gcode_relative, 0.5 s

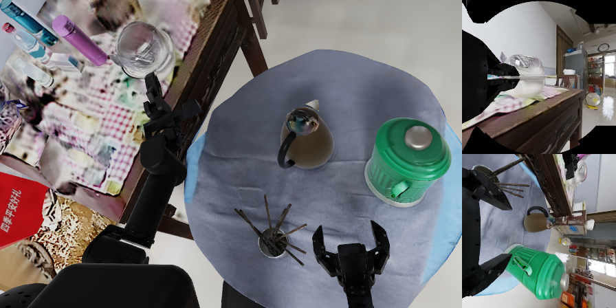R 278 -216 236, 82 13 -55, 16 -99 0, 108. L 684 362 300, 92 39 -4, -3 -2 -100, 8. Camera 149 -210 1062, 32 33 -89, 10 -95 -31

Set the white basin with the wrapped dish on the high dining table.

T2 G91 G1 X6.5 Y5.4 Z-27.5 A-0.5 B0.1 C0.9 S0.0
